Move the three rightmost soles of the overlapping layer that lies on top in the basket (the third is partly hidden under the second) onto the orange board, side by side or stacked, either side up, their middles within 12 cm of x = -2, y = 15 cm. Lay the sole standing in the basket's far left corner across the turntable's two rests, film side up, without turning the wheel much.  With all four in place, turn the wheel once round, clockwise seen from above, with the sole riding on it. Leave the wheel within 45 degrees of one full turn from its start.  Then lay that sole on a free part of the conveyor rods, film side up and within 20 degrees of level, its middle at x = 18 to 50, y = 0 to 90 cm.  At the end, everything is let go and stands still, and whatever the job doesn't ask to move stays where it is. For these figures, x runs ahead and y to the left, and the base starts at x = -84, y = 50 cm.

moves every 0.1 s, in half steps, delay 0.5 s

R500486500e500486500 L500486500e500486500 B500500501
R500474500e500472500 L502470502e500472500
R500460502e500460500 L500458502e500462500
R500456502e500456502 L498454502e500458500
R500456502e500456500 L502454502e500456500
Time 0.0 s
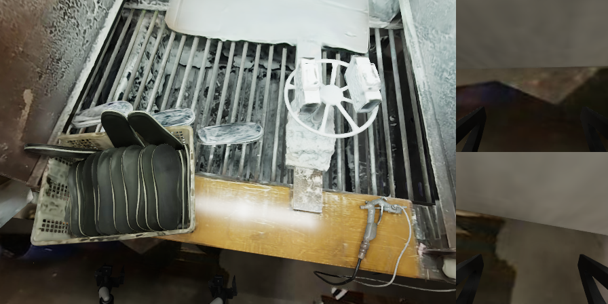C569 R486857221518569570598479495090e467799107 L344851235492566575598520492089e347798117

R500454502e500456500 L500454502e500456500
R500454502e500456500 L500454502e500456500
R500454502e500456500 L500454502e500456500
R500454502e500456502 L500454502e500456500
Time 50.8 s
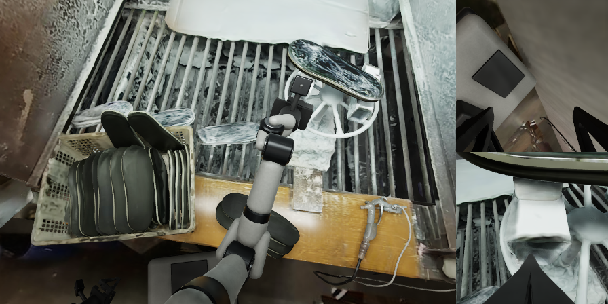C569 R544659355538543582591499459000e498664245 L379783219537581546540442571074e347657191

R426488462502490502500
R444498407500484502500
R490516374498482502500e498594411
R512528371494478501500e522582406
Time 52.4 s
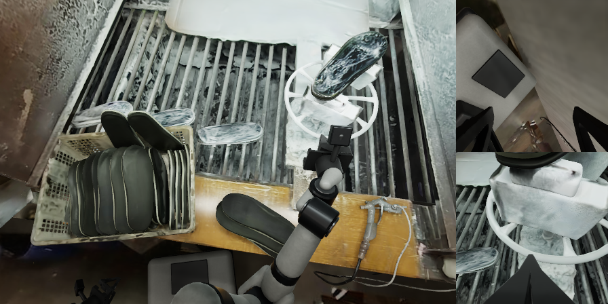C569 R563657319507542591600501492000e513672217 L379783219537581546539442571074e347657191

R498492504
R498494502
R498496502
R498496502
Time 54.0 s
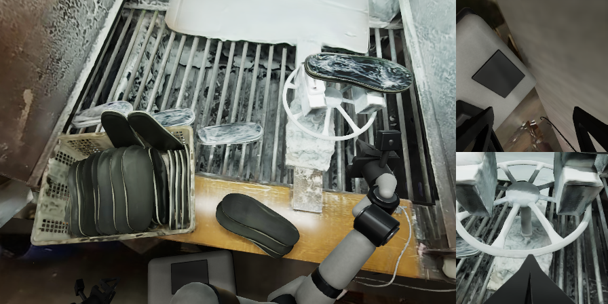C569 R580657317497543590600500503000e524664214 L379783219537581546540442571074e347657191

hold
hold
hold
hold
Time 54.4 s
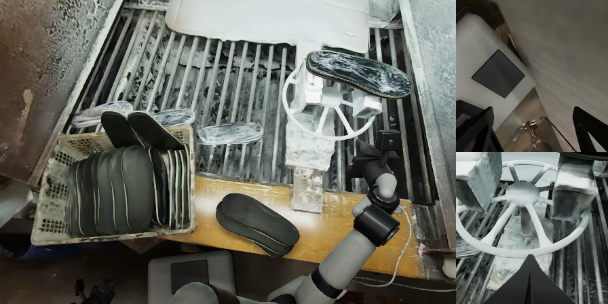C569 R580657317497543590600500503000e524664214 L379783219537581546540442571074e347657191

hold
hold
hold
hold
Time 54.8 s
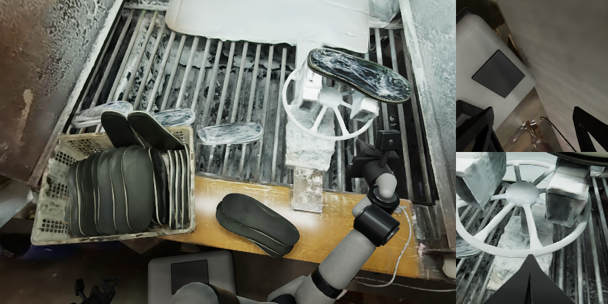C569 R580657317497543590600500503000e524664214 L379783219537581546540442571074e347657191

hold
hold
hold
hold
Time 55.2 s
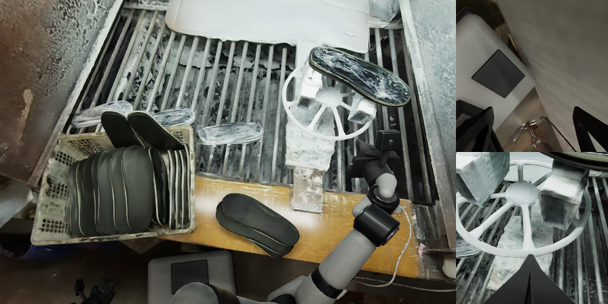C569 R580657318497543590600500503000e524664214 L379783219537581546540442571074e347657191

hold
hold
hold
hold
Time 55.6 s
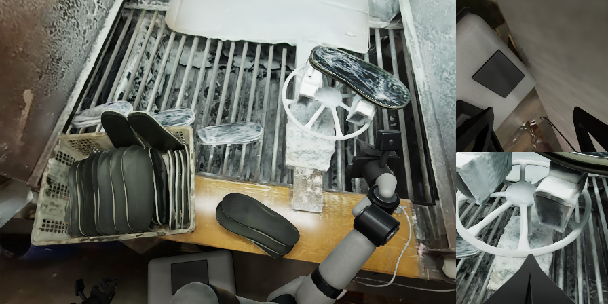C569 R580657318497543590600500503000e524664214 L379783219537581546540442571074e347657191

R472498499500506500500
R444498500500512500500
R432500501500516500500
R436510497498518502500
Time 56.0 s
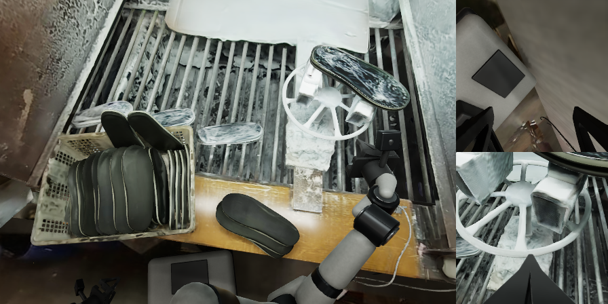C569 R580657318497543590600500503000e524665214 L379783219537581546540442571074e347657191

R440508500498518502500
R441504506500518500500
R444504518500518500500
R446498531500516500500
R454494539500514500500
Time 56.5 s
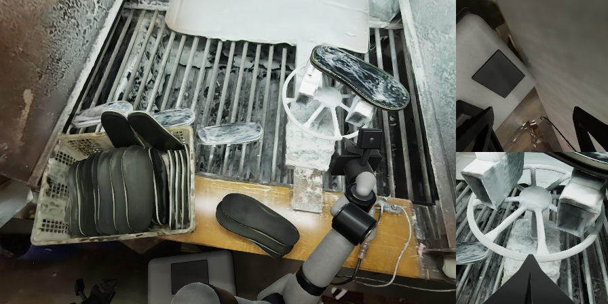C569 R568656318503542591600500496000e518670215 L379783219537581546540442571074e347657192

R459494542502516500500
R485498549502512500500
R508500553500508502500
R552502562498508500500
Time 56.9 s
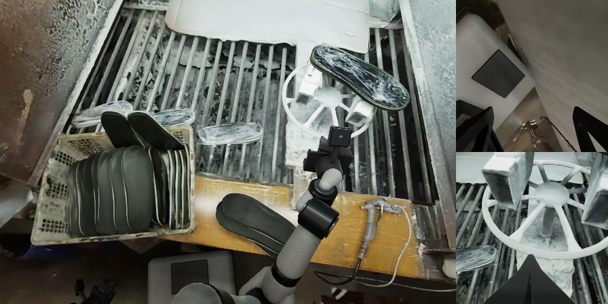C569 R555658321513543589599500485000e509675218 L379783219537581546540442571074e347657192

R563500573
R538496562500512498500
R501490550500516498500
R480492538502512500500
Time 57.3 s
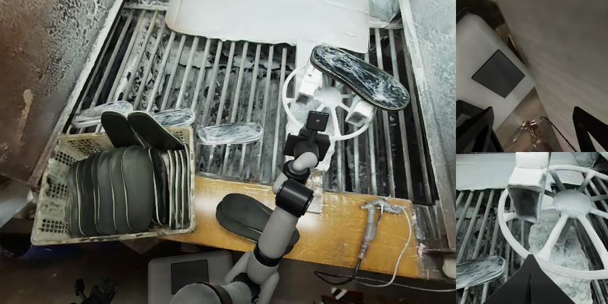C569 R548658331518543588598501479000e503674227 L379783219537581546540442571074e347657191

R492500519500510500500
R499500512500510498500e493494511
R497502514498508500500
R494500515498508500500
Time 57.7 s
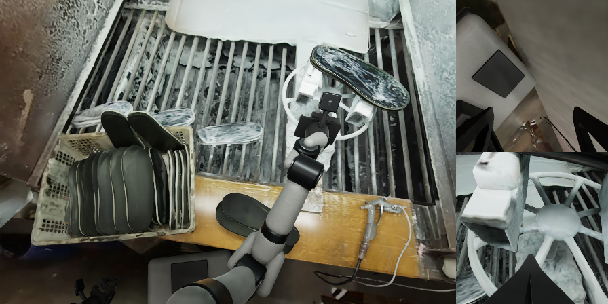C569 R556659344524543587596500473000e505668236 L379783219537581546540442571074e347657192

R496498516500510500500
R490502523500510500500
R491502525498514500500
R492500533498516500500
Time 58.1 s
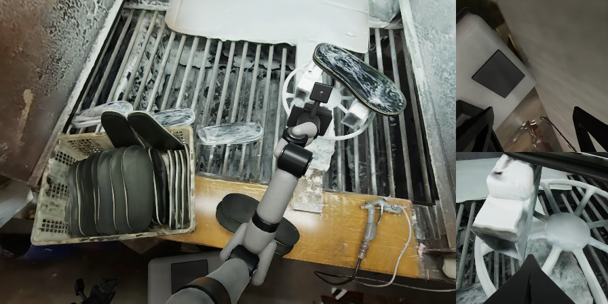C569 R553659349529543586595500467000e501666241 L379783219537581546540442571074e347657192

R492496539500516500500
R495496546500518500500
R499496552500520500500
R502494559500516500500
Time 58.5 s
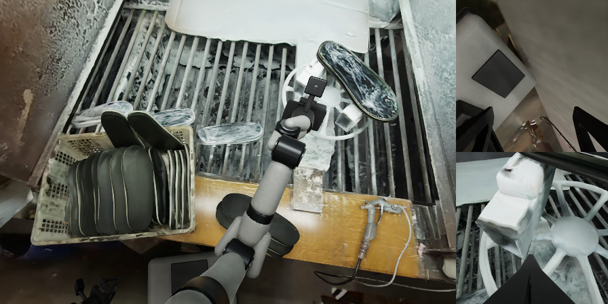C569 R551659353534543584593500462000e498664245 L379783219537581546540442571074e347657192

R508494561500514502500e478412556
R479488550500508500500e465430545
R440480538
R397488519
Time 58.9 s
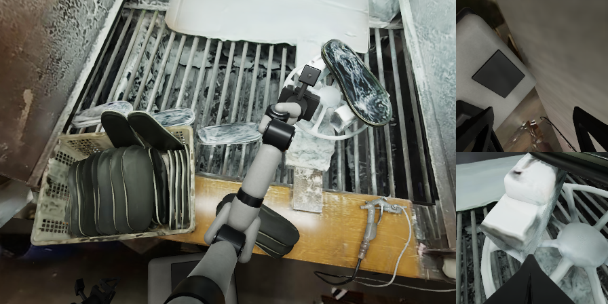C569 R551659362544543579587500451000e492657253 L379783219537581546540442571074e347657192

R384498498498496502500
R422508440500490504500
R469516390500486504500e447608430
R524522366504490515514e472600423
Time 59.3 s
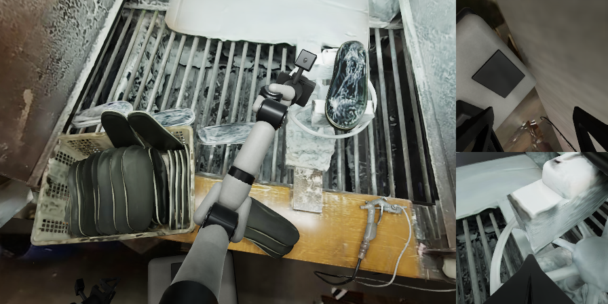C569 R549658373550543575583500445000e487645262 L379783219537581546540442571074e347657192

R537526369511492529508
R549506381518492534510
R559494384522494535500
R560490390524494539509
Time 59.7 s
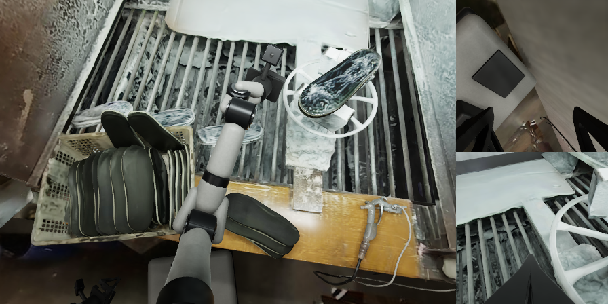C569 R529652366543540581588501453000e476655257 L379783219537581546539442571074e347657191

R558492392524494541507
R562486412527504549514
R564478435532514560511
R556468468535518566516
